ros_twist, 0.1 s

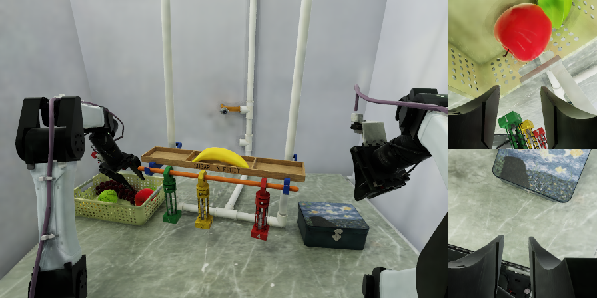R 181 -316 233, 65 19 -74, 29 -96 1, 25. L 406 312 130, 29 -24 -93, 76 -53 37, 43. Camera -321 -11 520, 94 3 -35, 3 -100 0

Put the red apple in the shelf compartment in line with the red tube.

right_twist: {linear: {x: 0.000, y: 0.000, z: 0.000}, angular: {x: 0.00, y: 0.00, z: 0.00}}
right_gripper: {position: 0.025}
left_twist: {linear: {x: 0.003, y: -0.007, z: -0.024}, angular: {x: -0.06, y: 0.13, z: 0.24}}
left_gripper: {position: 0.043}
